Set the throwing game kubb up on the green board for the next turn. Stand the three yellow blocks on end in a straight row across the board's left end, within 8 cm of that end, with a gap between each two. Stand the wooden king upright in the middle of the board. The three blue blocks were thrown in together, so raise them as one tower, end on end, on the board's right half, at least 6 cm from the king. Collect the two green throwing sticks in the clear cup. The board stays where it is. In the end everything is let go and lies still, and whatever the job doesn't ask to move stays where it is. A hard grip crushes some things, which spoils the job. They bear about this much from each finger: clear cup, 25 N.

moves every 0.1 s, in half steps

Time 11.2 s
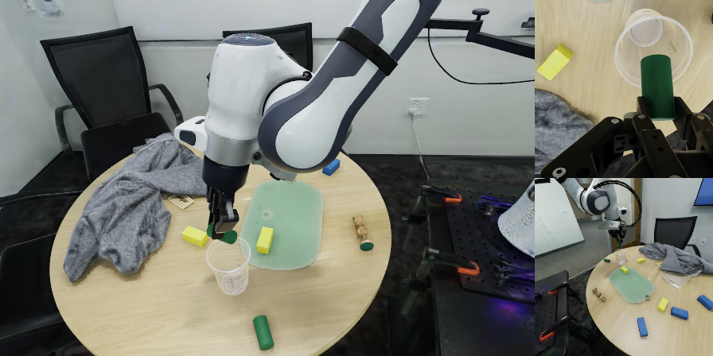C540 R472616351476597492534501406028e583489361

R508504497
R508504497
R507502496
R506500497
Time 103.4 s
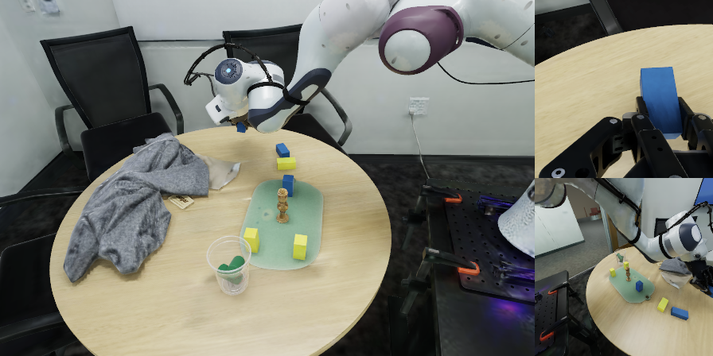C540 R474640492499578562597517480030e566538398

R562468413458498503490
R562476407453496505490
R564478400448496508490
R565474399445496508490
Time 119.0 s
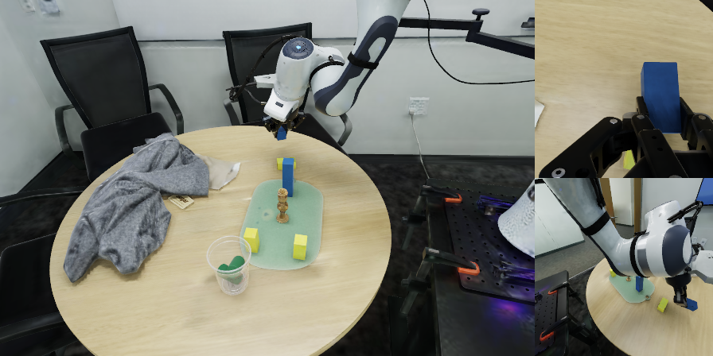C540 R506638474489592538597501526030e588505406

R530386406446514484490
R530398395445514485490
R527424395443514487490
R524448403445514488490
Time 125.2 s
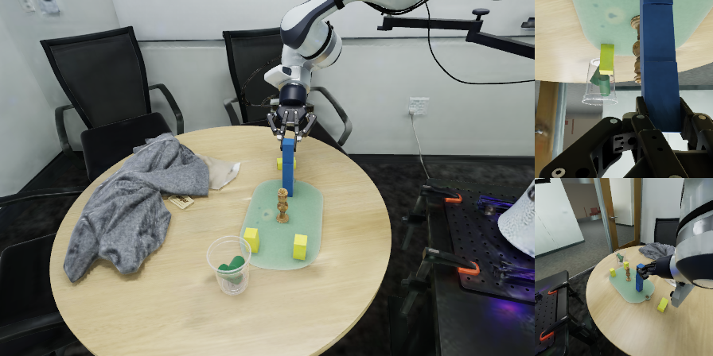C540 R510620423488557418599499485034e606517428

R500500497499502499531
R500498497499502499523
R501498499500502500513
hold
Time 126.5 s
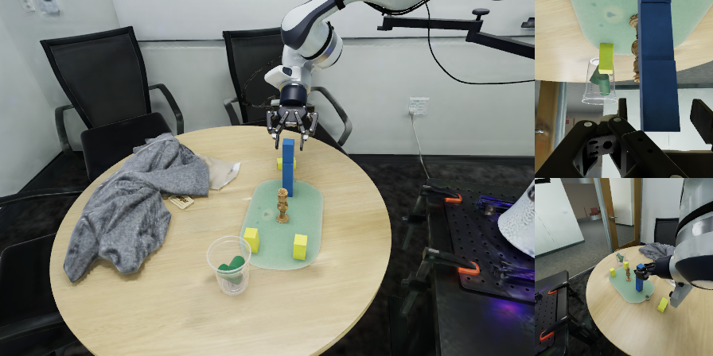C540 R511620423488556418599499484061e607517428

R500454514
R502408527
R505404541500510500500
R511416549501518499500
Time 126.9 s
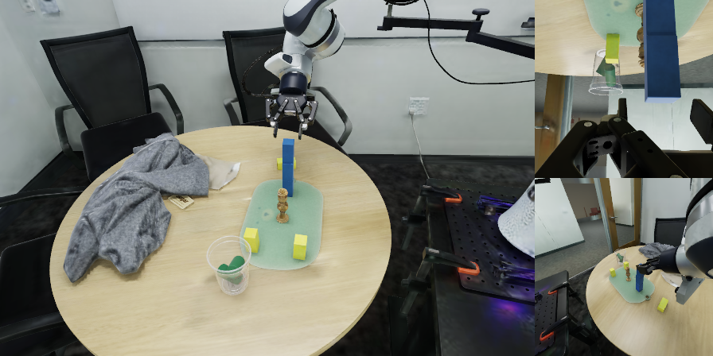C540 R510613425485556419598500482061e609514427

R509462556500530497500
R509502554499540499500
R501532551499548499500
R496546550500552497500
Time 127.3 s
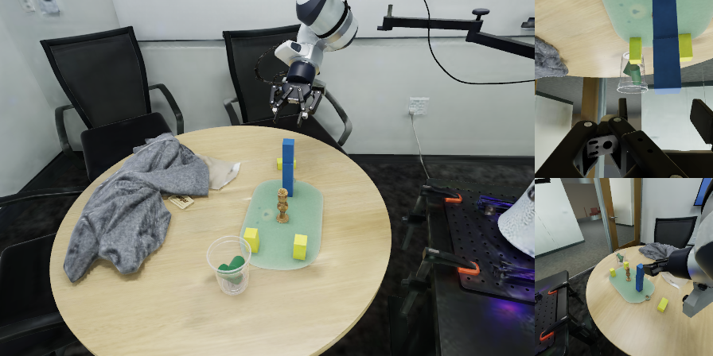C540 R509609436467556424592500461061e615510427

R495548548501554496500
R492544548503554497500
R495542545504554496500
R496540544504552496500
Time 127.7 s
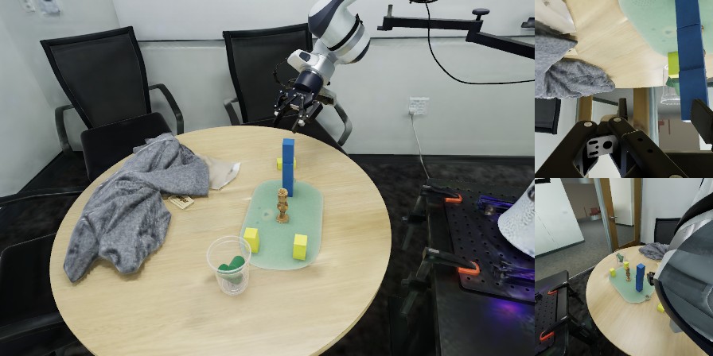C540 R507617444447557437577500436061e619509428

R501540540503552497500
R502540538503552497500
R509544537503552497500
R516546535504550499500
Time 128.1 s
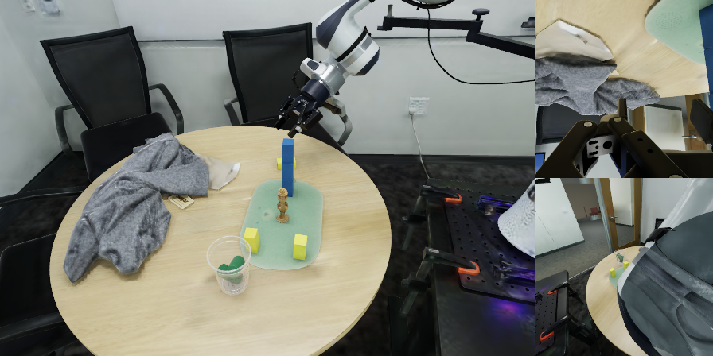C540 R507623450434558453557498418061e622508428

R523552534506548500500
R526556534504548501500
R530566532504548501500
R530570529504544504500
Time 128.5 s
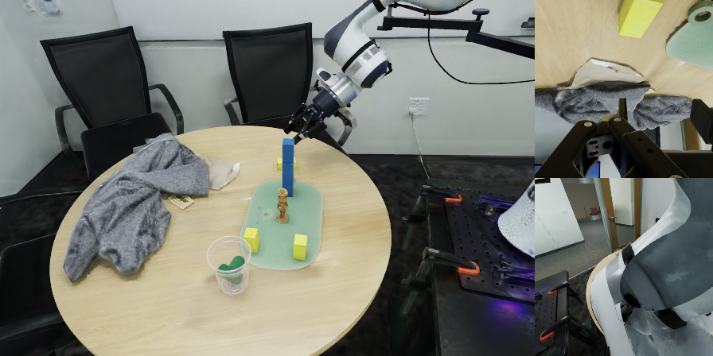C540 R513633456425561476529498404061e628510431

R520558522503534506500
R510552518502524507500
R500546517503518508500
R496542516504514507500e550600537
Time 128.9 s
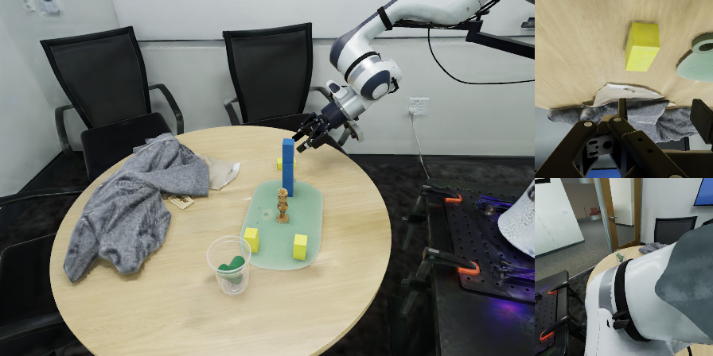C540 R517640457423562487515498401061e636519435

R490538516504512507500
R489532514503510508500
R487530516503508508500
R488528519504508507500
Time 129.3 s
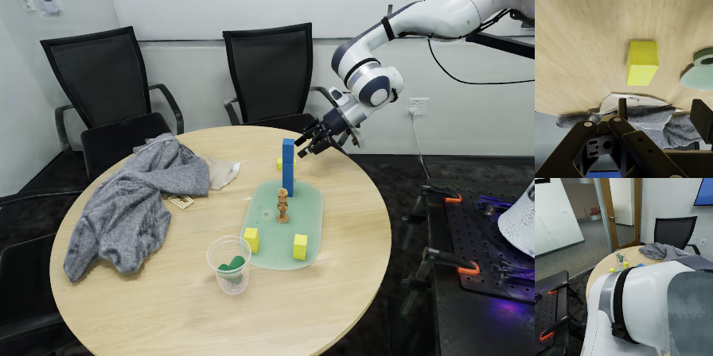C540 R519645457422562491510499400061e641529439

R488526521503508506500e540592516
R488526521503508506500e538594515
R486522517502506507500
R487518510502504507500
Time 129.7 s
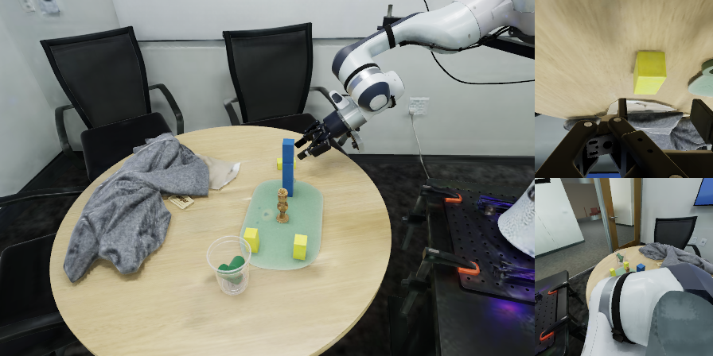C540 R519647458422562495507500400061e645537440

R489512509500502506500
R486510509500502506500
R487512507499502507500e513542504
R487512507499502507500
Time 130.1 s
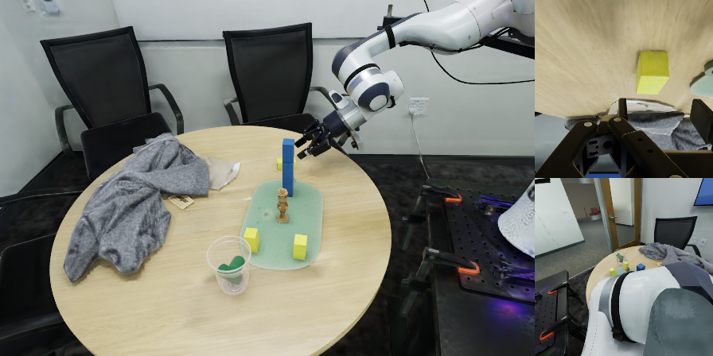C540 R519647459422562495507501400061e646537440

R489512503499502507500
R491516497497502506500
R491518494496502507500
R493518493494504506500
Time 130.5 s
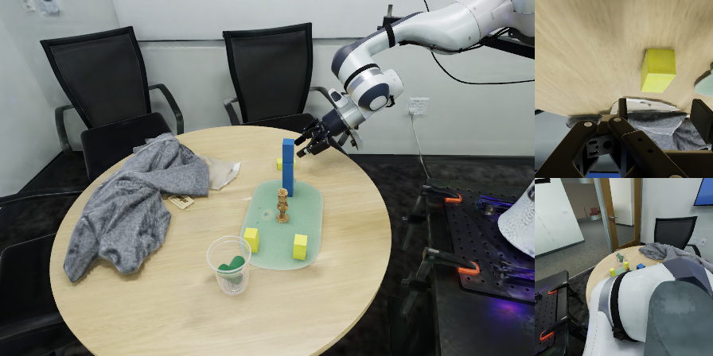C540 R518646461422562496507503400061e646537440

R493518493494504506500
R491518492494504506500
R490516490494502506500
R490516490494502509500
R490516490494502509500
R490516490494502509500
R491516489493502507500
R491516489493502507500
R491516489493502507500
R491516489494502509500
R491522486494502506500e507540504
R491538480493500502500e489532506
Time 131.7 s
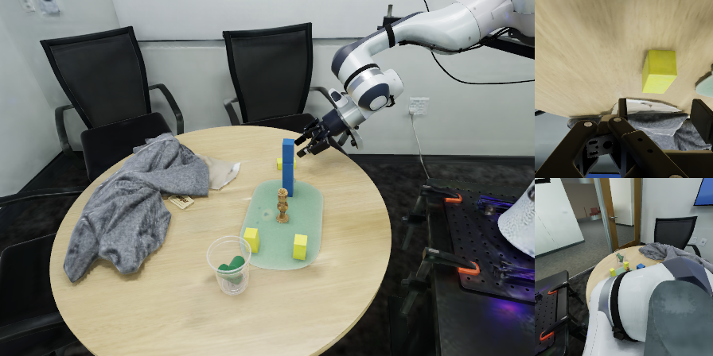C540 R518647461422563496507502400061e645537440

R490558473491500494500e460520506
R485574472491498489500e428506505
R500500500500500500500
R500500500
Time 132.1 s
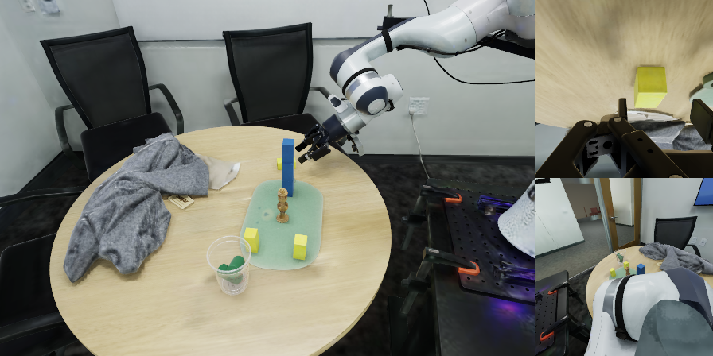C540 R519651459423564495506499400061e644539440

R500470514
R503472514
R504480507e510482496
R507484501e508482497
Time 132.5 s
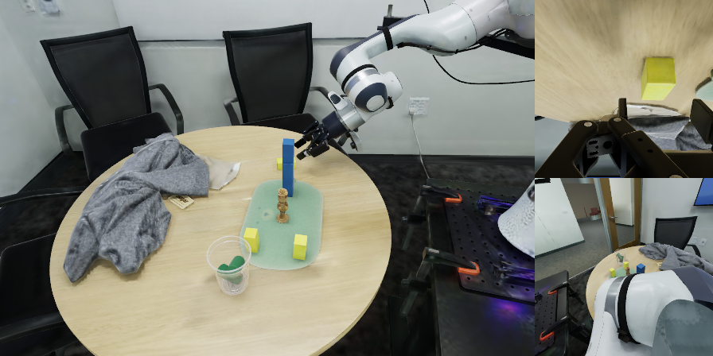C540 R518649461423563496505501400061e644538440

R507486498
R510490493
R511490491
R511492491
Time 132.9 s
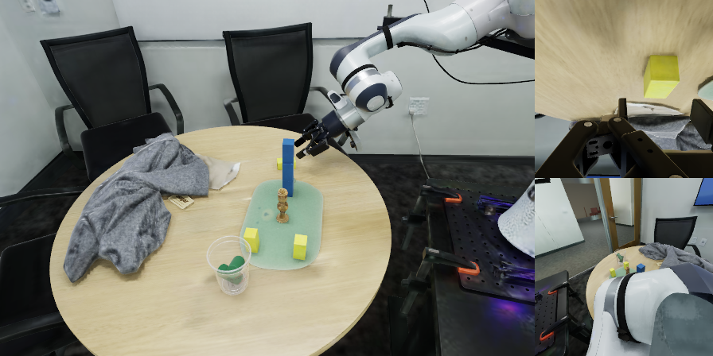C540 R518648461422563497506502400061e644538440

R510492493e507484496
R510492493
R508492494
R508492494
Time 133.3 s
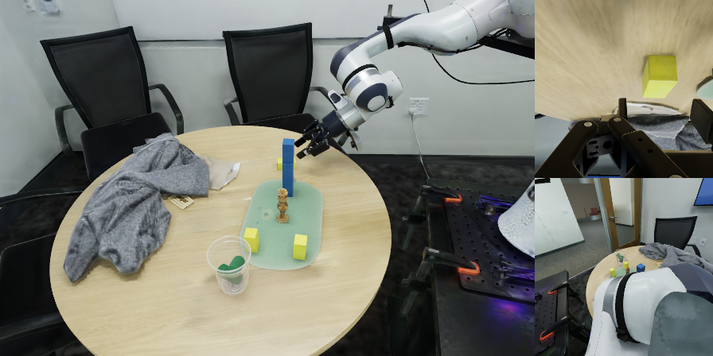C540 R518648461422563497506502400061e645538440

R507492496
R507494496
R506494497
R504494496e501488499
R504494496
R504494493497498494500e480466495
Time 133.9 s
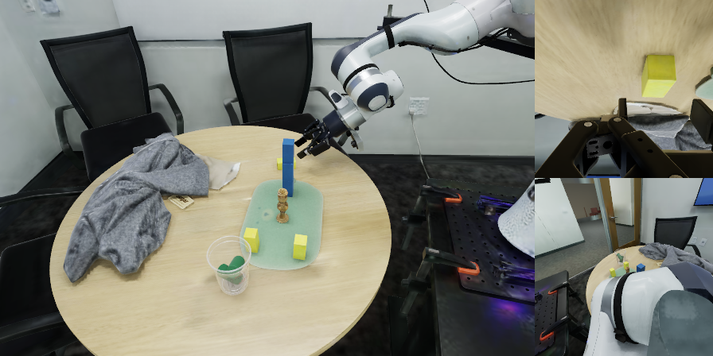C540 R519648461422563496506501400061e645537440

R501490487497498486500e442424485
R493476487498498479500e405382472
R489466492503498477500e388362463
R484462499508494480500e395372465
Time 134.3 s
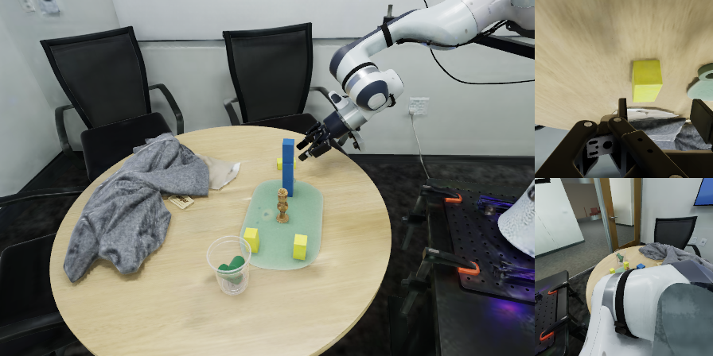C540 R520648458425566495504496400061e642533439

R482460510511494486500
R483466517510494490500
R486476517507496493500
R490482516506498494500e456452482
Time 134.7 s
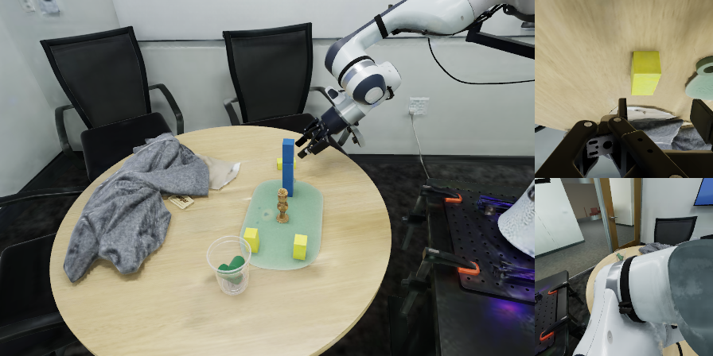C540 R520646458428569495506498400061e636525438

R487482513506498494500e460458484
R483478512504498496500
R480478509506498497500
R482478505506496497500
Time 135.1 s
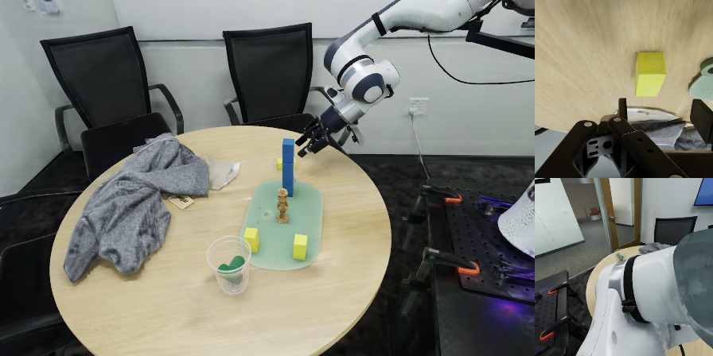C540 R519645459428570495505498400061e633522437

R486482503506498497500
R496490501
hold
R507506501
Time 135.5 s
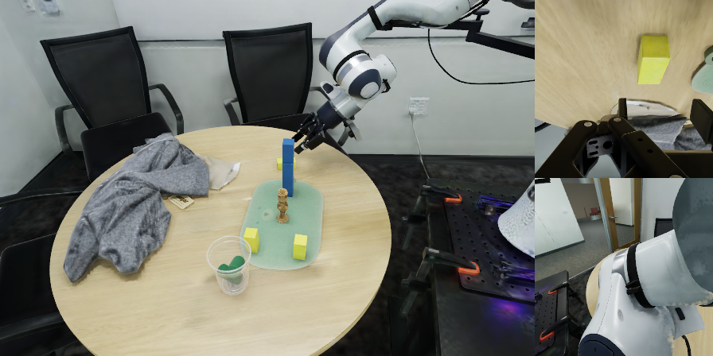C540 R517642459429571496506501400061e630519435

R508508500
R504506499
R503504497
R501502496
R501502496
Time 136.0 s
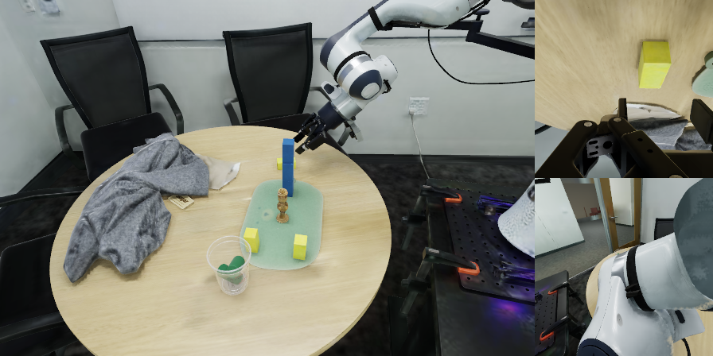C540 R518643460430571496506500400061e631520435

R499502496
R499500496
R497498497
R499498499
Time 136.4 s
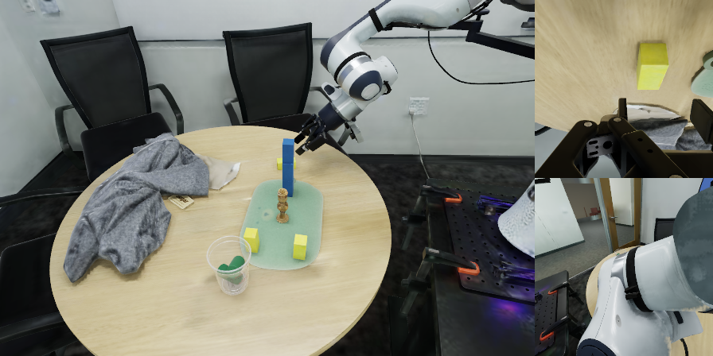C540 R518644459429571496505499400061e631521436

R497498500
hold
hold
hold
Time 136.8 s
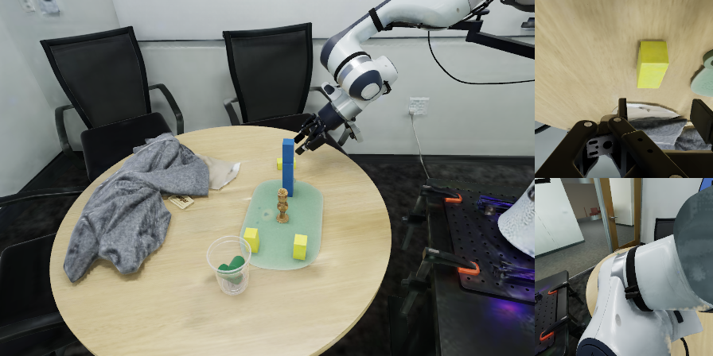C540 R518643459429571496506500400061e631521436

hold
R494520500e484508502
R483564497497498500500e451530505
R470604499500500500500e418552507
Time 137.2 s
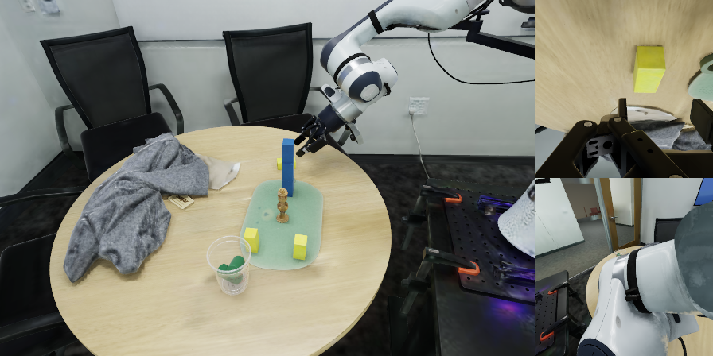C540 R518647458430571495507500400061e630522436

R460610506e405558506
R459582513e422548503
R465544522
R473514524
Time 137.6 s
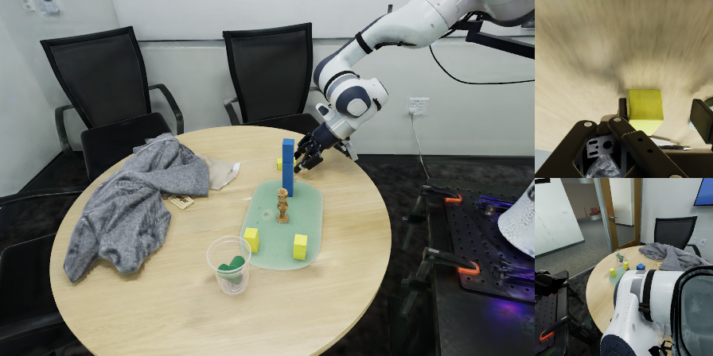C540 R515659456430572494508499400061e622529437

R483500526
R489496523
R489498517
R492500511
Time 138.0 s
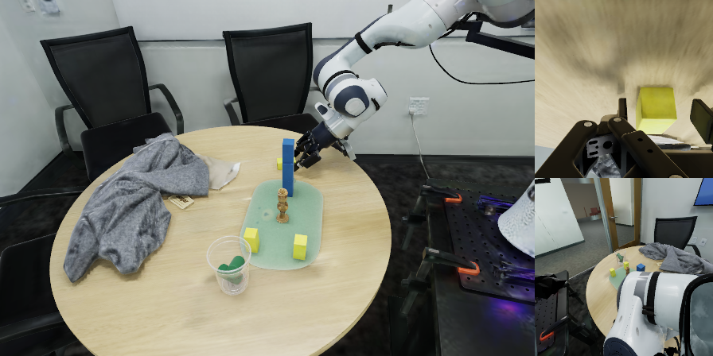C540 R514659459429571496506500400061e621529437

R493500507
R496498501
R499496499
R501496499
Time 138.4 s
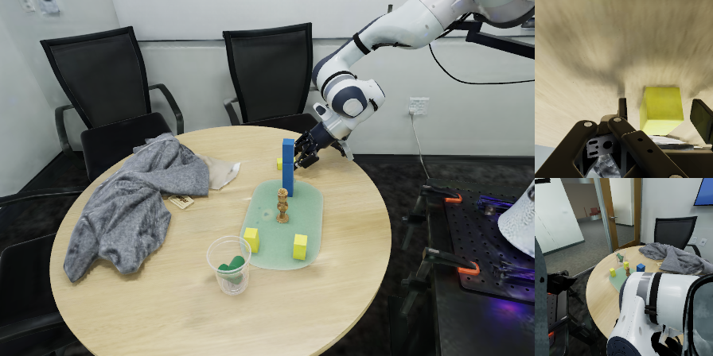C540 R512659459429570496506501400061e619530437

R504496499
R506496500
R504496499
R504498496
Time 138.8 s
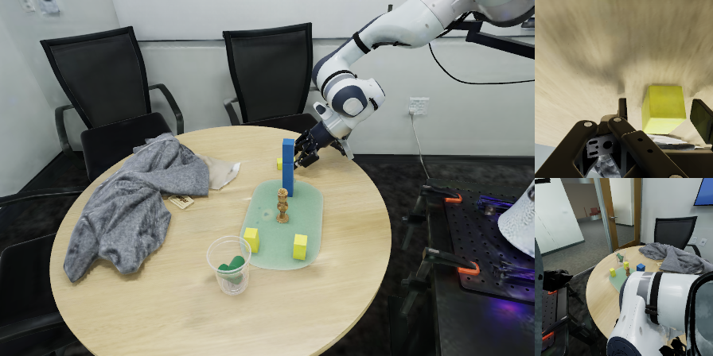C540 R513659460429570496506501400061e619529437

R503498494
R503500494
R503500494
R503500494
R503498497
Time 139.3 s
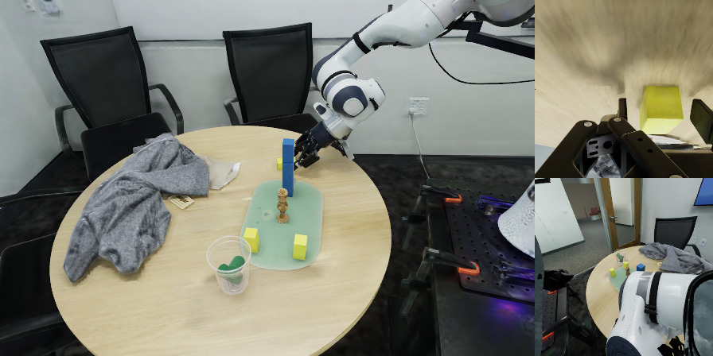C540 R513659459429571496506501400061e619529437

hold
hold
hold
hold
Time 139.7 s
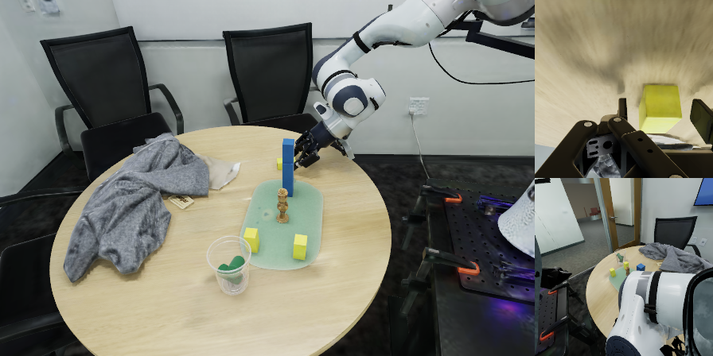C540 R513659459429571496506501400061e619529437

hold
hold
hold
R500500500500500500460
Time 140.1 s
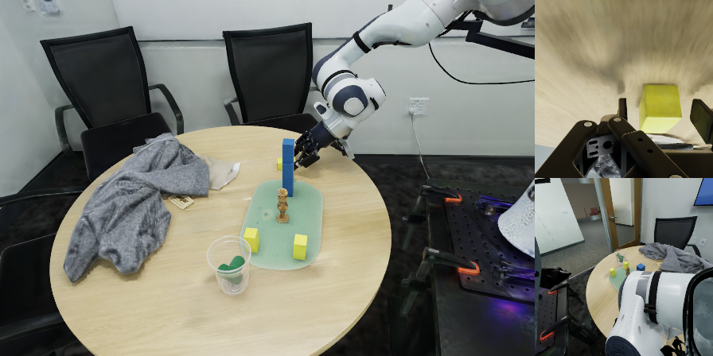C540 R513659459429571496506500400061e619529437

R500500500500500500460
R500500500500500500460
R500500500500500500460
R500500500500500500463
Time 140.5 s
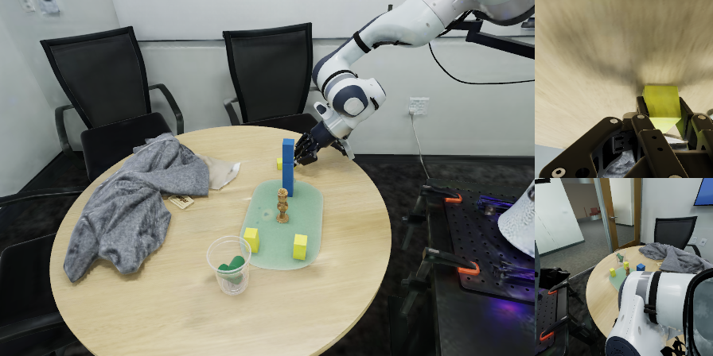C540 R513659459429571496506500400029e619528437

R499500499500500500472e516514507
R500454497500492497472e507456487
R501406496500486494472
R504364487503474486490
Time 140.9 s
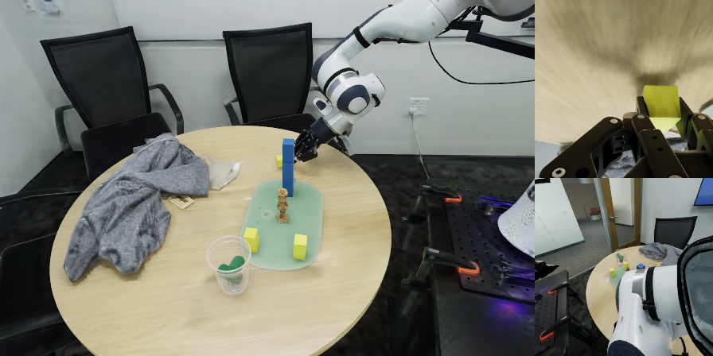C540 R512653460429570493510500401029e619523434

R510336479504464479490
R518330467507456470490
R521330459509454467490
R521338450512454467490
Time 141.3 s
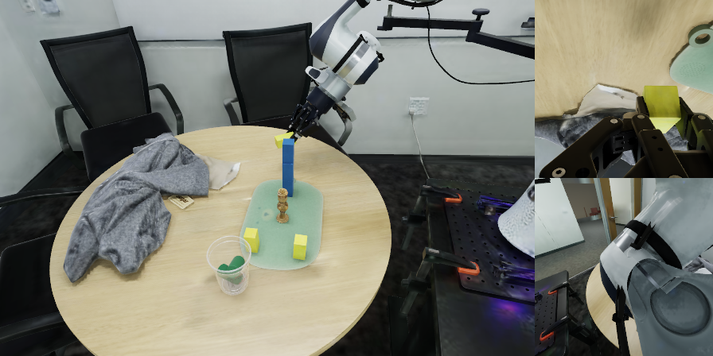C540 R512634457438576480529499404029e614502421

R519350446514454469490
R519368440515454470490
R513378438517454474490
R506390428517454477490
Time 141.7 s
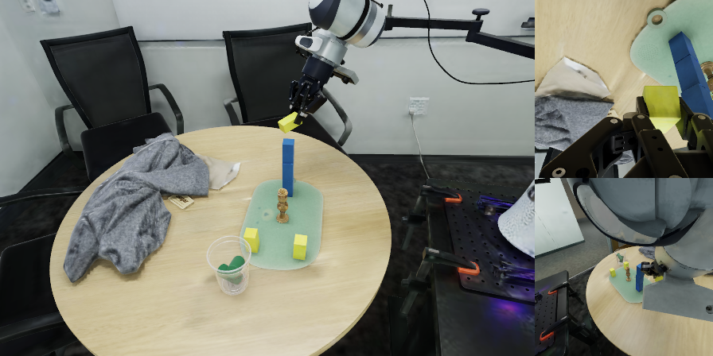C540 R515611447458586471554498416029e612485402

R500398419518452479490
R496418427520452480490
R492436436522450483490
R489452445522450486490
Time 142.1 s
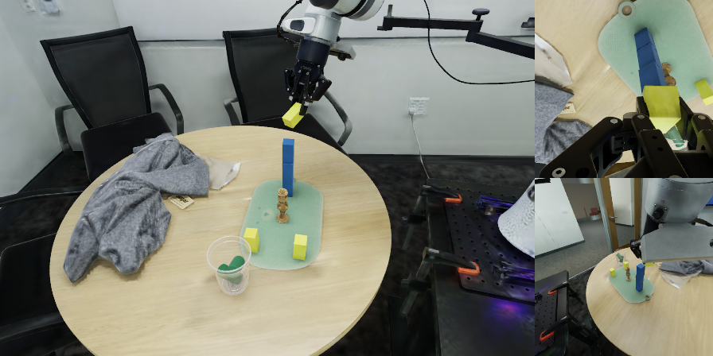C540 R517599435477593470573496431029e613479391

R485462449521450487490
R481468451522450488490
R475470448523450491490
R470472445524448493490
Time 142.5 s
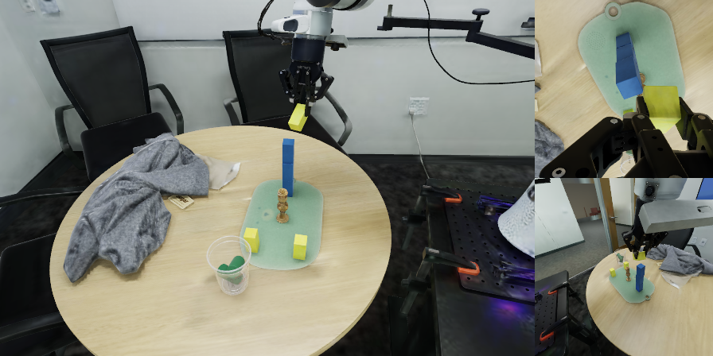C540 R518596427492597476586495450029e613477385

R468474444523448494490
R468478441524446495490
R468482441524444498490
R469488440524444498490
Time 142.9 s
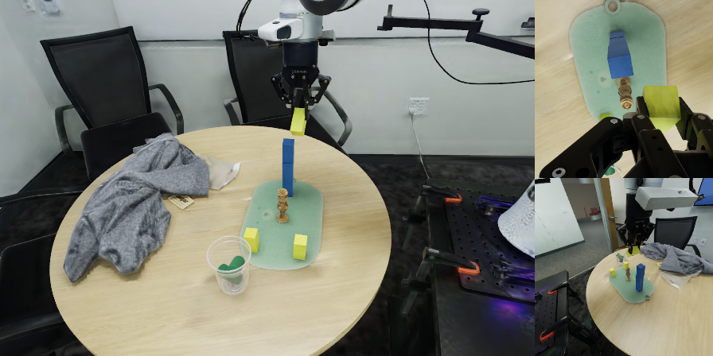C540 R517595419502599487595494471029e612475381

R471492438524442501490
R469496440525442502490
R467498440526440505490
R461502440526440508490
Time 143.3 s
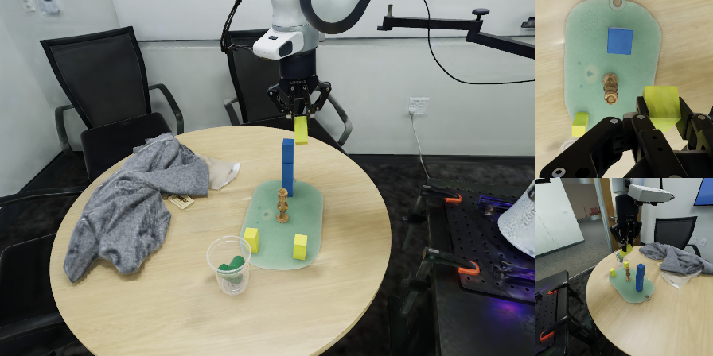C540 R517596411508600501600492494029e612474376

R460506438524440510490
R460510438524440512490
R458512437523440514490
R458514437523440514490
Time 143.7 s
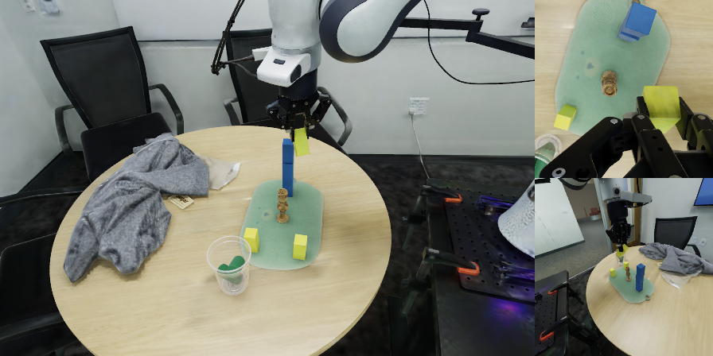C540 R515599403505599516598492519029e612473372

R458516437521440515490
R457518436521440518490
R455522434521440518490
R454524433520442520490
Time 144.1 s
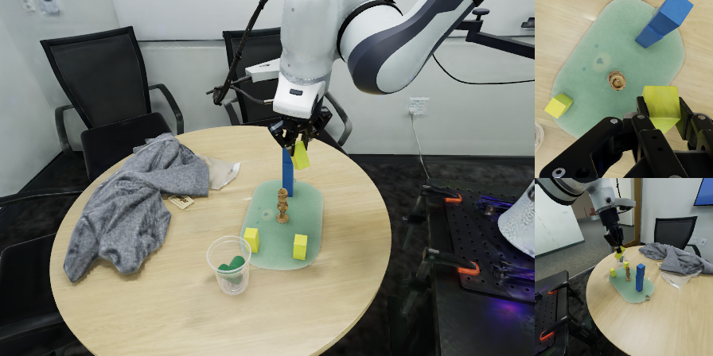C540 R514603397496596529590491544029e612473370

R454526430519444521490
R452530426514444522490
R452536426512446522490
R451544424510446524490
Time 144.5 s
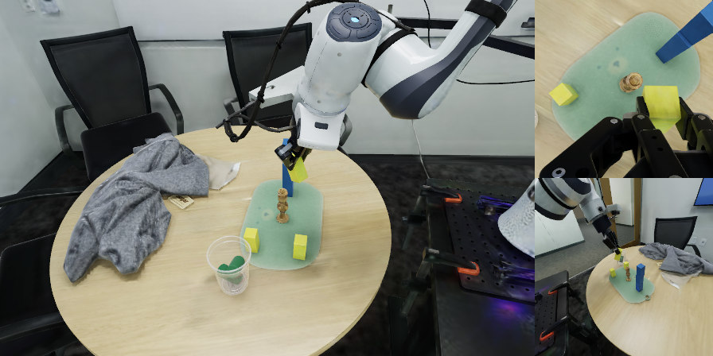C540 R512608391480590539576490564029e611473369

R449550426507446524490
R448556424505446524490
R449562423502446521490
R448566424500446523490
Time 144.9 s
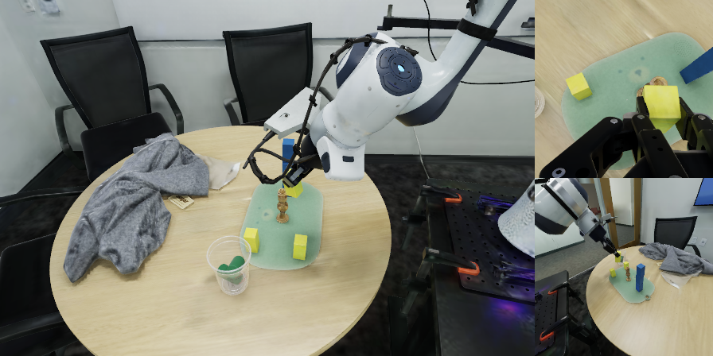C540 R510614386463584540560489579029e607475372

R444568423499446521490
R440570427496450521490
R442568433496454518490
R445562441496462516490
